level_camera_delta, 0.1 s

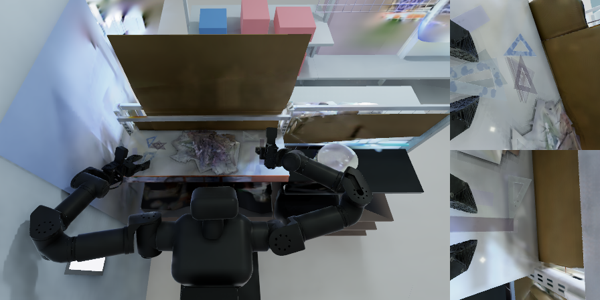R 207 1090 605, 4 80 61, 100 1 -7, 39. L -433 1134 568, 37 65 66, 87 0 -49, 49. Camera 1161, 0 88 48, 100 0 0

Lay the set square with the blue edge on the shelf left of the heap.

R500500500500500500501 L494507499500500500493
